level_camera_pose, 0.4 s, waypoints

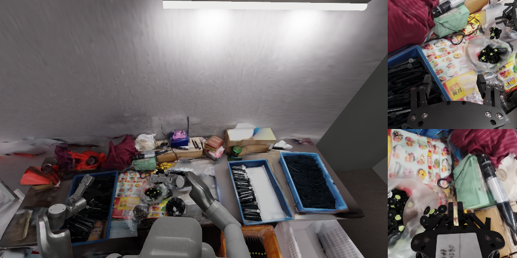R -209 1067 624, -77 48 42, 7 -60 80, 6. L -445 960 471, 33 56 76, 92 0 -40, 70. Camera 1218, 3 71 70, 100 -4 0
R448767406423548542507440580006 L389740368533556576592500460070

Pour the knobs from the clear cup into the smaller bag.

R444767408423548543504438578000
